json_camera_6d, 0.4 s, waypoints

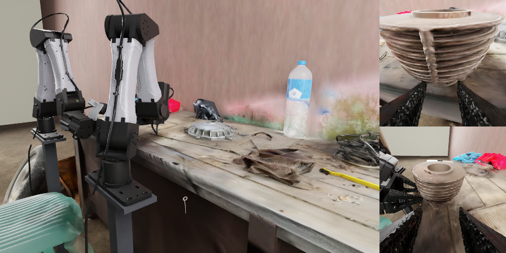R -201 -36 1007, -58 5 82, 80 -15 58, 58. L -322 10 1060, 58 12 81, 79 18 -59, 49. Camera 292, 1 -97 -23
{"right": {"position": [-0.201, -0.036, 1.007], "rotation": [-0.151, -0.987, -0.051, 0.802, -0.153, 0.577], "gripper": 0.058}, "left": {"position": [-0.322, 0.010, 1.060], "rotation": [0.215, -0.977, -0.012, 0.788, 0.181, -0.589], "gripper": 0.049}}

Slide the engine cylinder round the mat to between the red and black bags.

{"right": {"position": [-0.201, -0.036, 1.007], "rotation": [-0.151, -0.987, -0.050, 0.802, -0.152, 0.577], "gripper": 0.057}, "left": {"position": [-0.303, -0.028, 1.085], "rotation": [0.063, -0.995, -0.083, 0.831, 0.098, -0.548], "gripper": 0.049}}
